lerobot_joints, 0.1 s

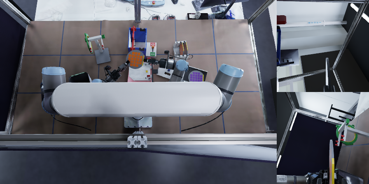R joints 31 -67 131 -205 -101 272, 376 -65 379, 22 97 -9, 27 -15 -95, 36. L joints -11 -105 -125 -12 55 101, 376 70 355, 63 -73 29, -27 14 95, 5. Camera -141 -15 1607, 21 1 -98, -1 -100 -1
{"right_j1.pos": 31.2, "right_j2.pos": -67.5, "right_j3.pos": 130.9, "right_j4.pos": -205.1, "right_j5.pos": -101.1, "right_j6.pos": 271.9, "right_grip.pos": 41, "left_j1.pos": -10.9, "left_j2.pos": -105.2, "left_j3.pos": -125.1, "left_j4.pos": -11.6, "left_j5.pos": 55.0, "left_j6.pos": 101.4, "left_grip.pos": 5}

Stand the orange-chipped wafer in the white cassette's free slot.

{"right_j1.pos": 30.4, "right_j2.pos": -64.1, "right_j3.pos": 128.4, "right_j4.pos": -206.2, "right_j5.pos": -100.6, "right_j6.pos": 271.4, "right_grip.pos": 40, "left_j1.pos": -10.9, "left_j2.pos": -105.2, "left_j3.pos": -125.1, "left_j4.pos": -11.6, "left_j5.pos": 55.0, "left_j6.pos": 101.4, "left_grip.pos": 0}
